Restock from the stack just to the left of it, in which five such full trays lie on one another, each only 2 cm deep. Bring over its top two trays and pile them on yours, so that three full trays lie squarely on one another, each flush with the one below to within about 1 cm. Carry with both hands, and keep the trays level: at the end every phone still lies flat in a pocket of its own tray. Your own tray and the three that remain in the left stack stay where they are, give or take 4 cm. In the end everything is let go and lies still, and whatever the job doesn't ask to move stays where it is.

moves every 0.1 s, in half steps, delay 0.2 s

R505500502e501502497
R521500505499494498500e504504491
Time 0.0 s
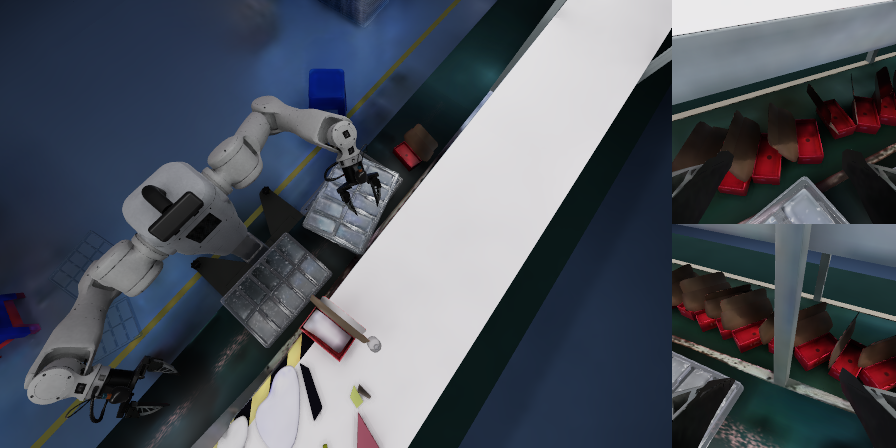C574 R384719181578558475471497404082e311724261 L529718319537556426410500456083e439705406

R542498511496484497500e509508479
R562496519495478496500e514510467
R580494527494472494500e519514460
R595492537493466495500e524514451
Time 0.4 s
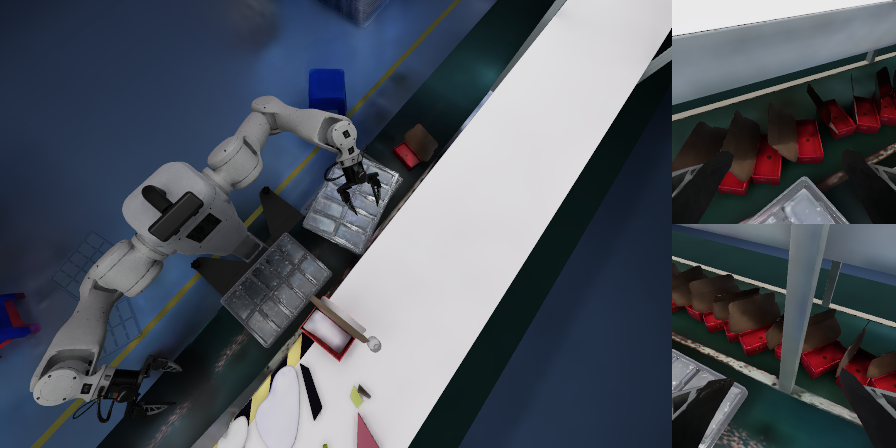C574 R390719183580556480478496403082e312725258 L529718319537556426410500456083e439705406

R603488547489462497500e528512442
R607486560486458496500e532510437
R607484572486454496500e535506434
R602486579483452498500e536500428
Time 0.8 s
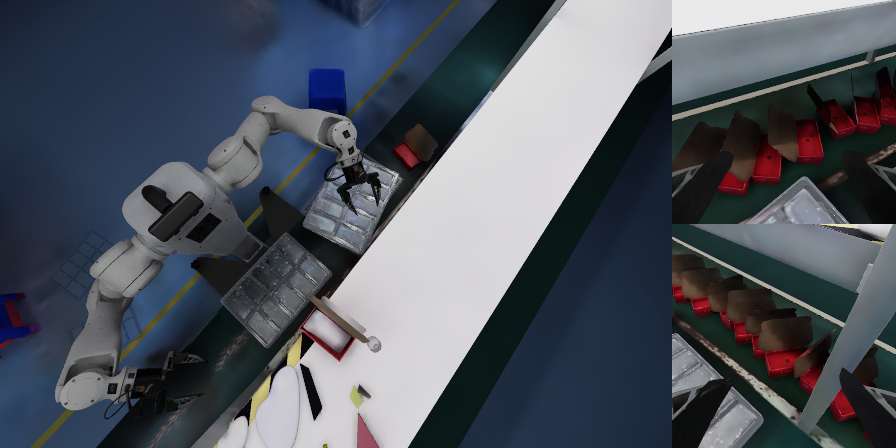C574 R410718191585553497503491400082e317727247 L529718319537556426410500456083e439705406

R595488587479450500500e538492427
R585492595479448502500e539486425
R570498596477448503500e540478426
R554508596476450506500e537472430
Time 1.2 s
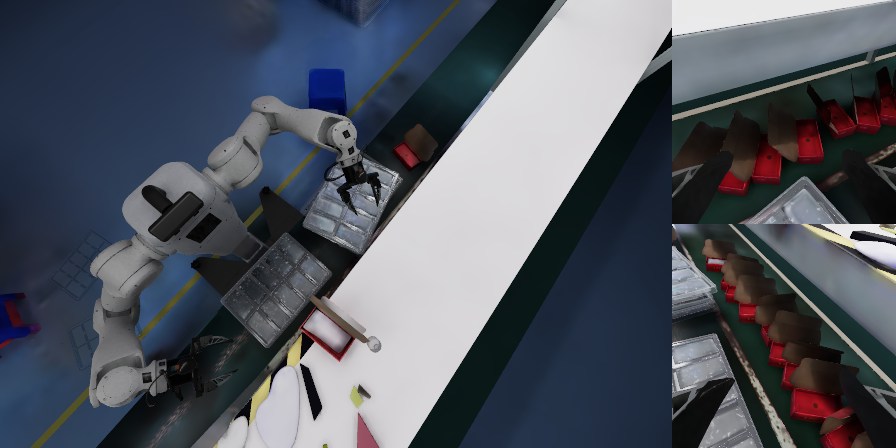C574 R430715208582553520536478409082e325726233 L529718319537556426410500456083e439705406

R540516592473452510500e535466434
R525524584474454512500e532460437
R510532574475458513500e526456443
R497538563474462514500e521454450
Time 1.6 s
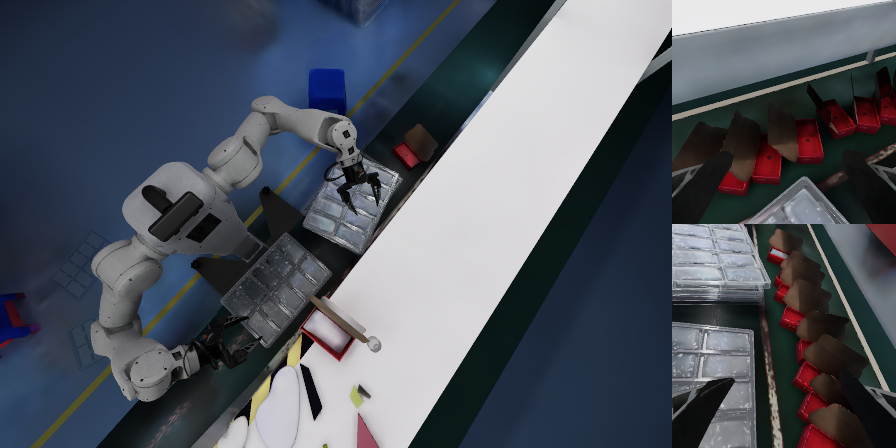C574 R441718227568563537567467433082e332720219 L529718319537556426410500456083e439705406

R488542550475464516500e517452457
R480544538477468517500e511452462
R473544526481472515500e506454469
R469542519483476514500e501458477
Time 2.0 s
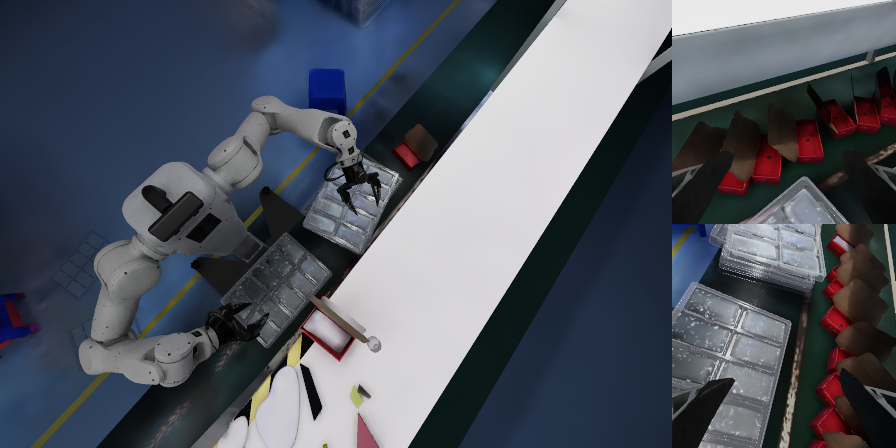C574 R440726239550576541585466460082e336711209 L529718319537556426410500456083e439705406

R469540510483482516500e501460481
R471534504486484512500e500464484
R471528502488486511500e498470488
R477522499491490509500e498476492
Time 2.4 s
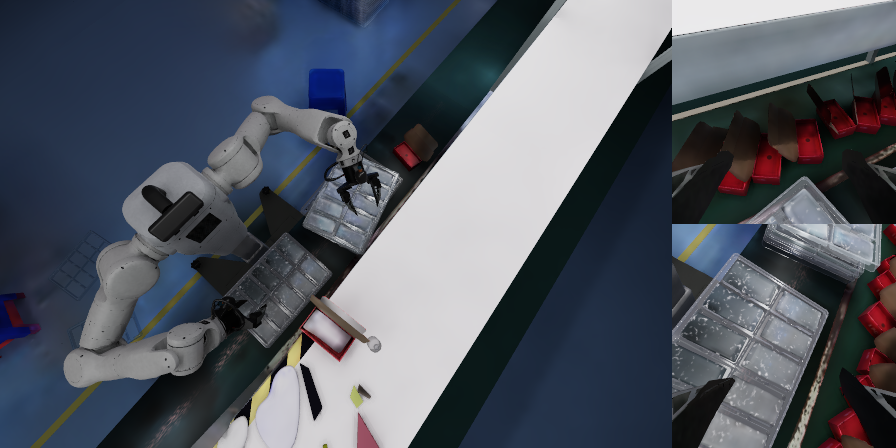C574 R434734242535586538593471478082e336702204 L529718319537556426410500456083e439705406

R483516498495494507500e497482495
R490510499496496505500e498490496
R496504500e499496498
hold
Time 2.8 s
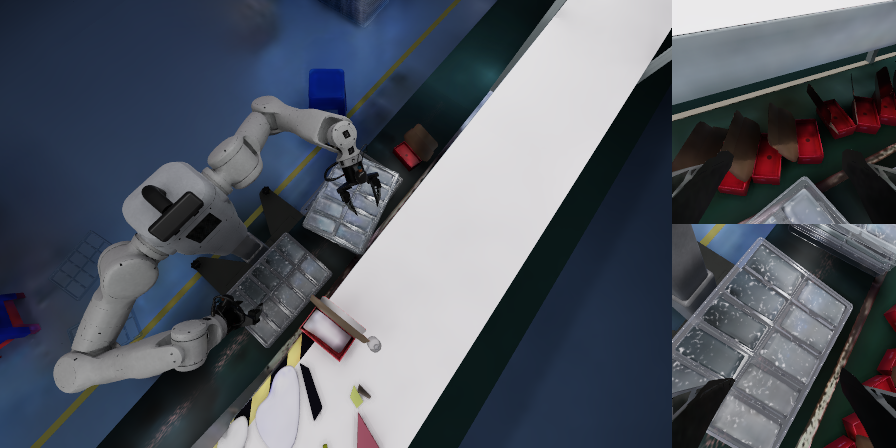C574 R429739242527589535596476486082e336698203 L529718319537556426410500456083e439705406

hold
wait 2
L502504499499500503500e503500501
L503518496497502511500e511498499
L502538492495504521500e523496497
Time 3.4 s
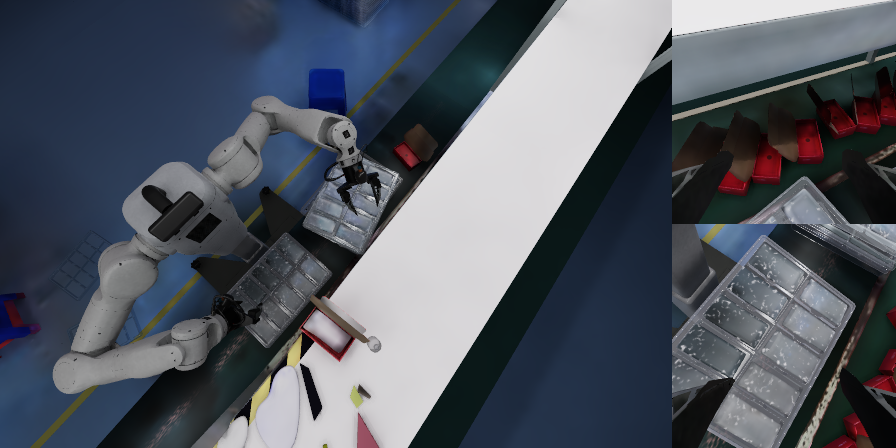C574 R429739242527590535596476487082e336697202 L529718319537556426410500456083e439705406

L506556490493506529500e534494495
L507572492492506536500e542492493
L510584497492504541500e547488490
L509590504492502545500e553484489
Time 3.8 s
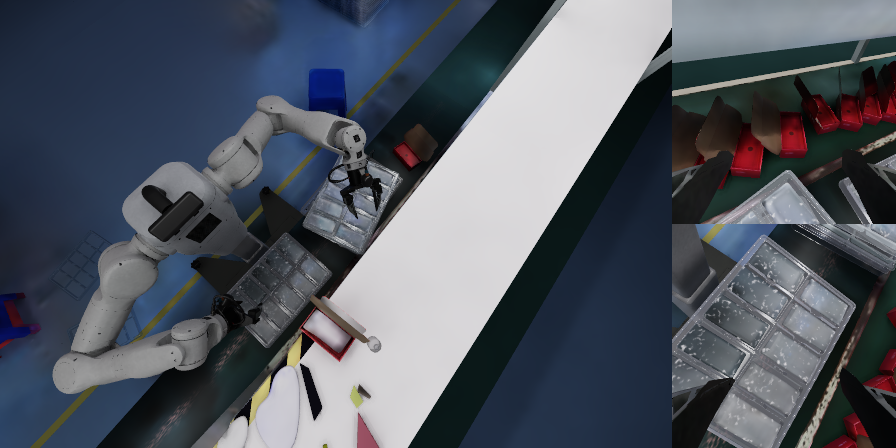C574 R429739242527590535596476487082e336697202 L529727318524558422411483459083e444704405

L511594517496498548500e557478487
L515594533501494545500e558474485
L520592550505490543500e555470484
L526582570507486539500e555466484
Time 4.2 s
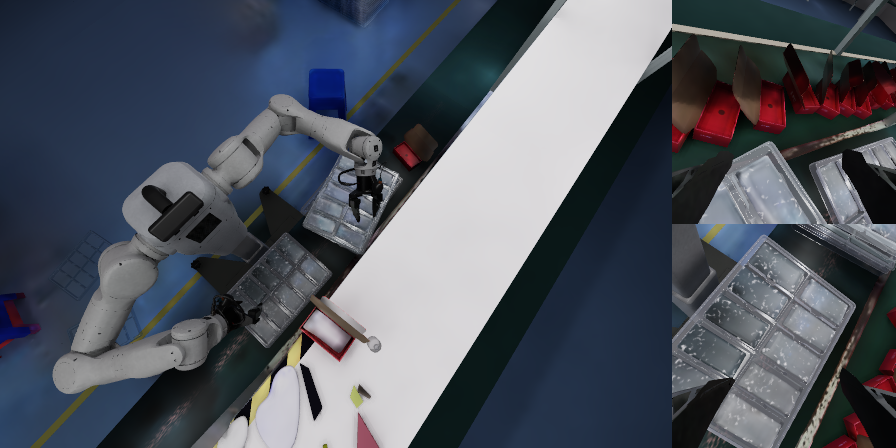C574 R429739242527590535596476487082e336697202 L530746320505559419422452461083e454701403

L533570587511482533500e551464484
L538554600514480526500e543464483
L541536610515480519500e538464486
L544516611516478512500e532464487
